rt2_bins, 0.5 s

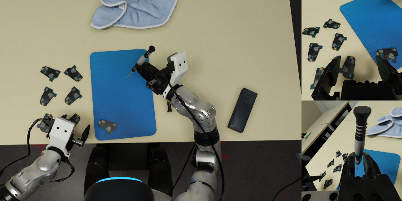R 379 -41 166, 69 67 -28, 51 -72 -47, 14. L 232 150 61, 72 -30 -62, -41 -91 -4, 69. Camera 154 -1 855, 18 -9 -98, -2 -100 9

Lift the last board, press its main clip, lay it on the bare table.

0 128 128 128 128 128 128 255 130 85 122 128 128 129 36
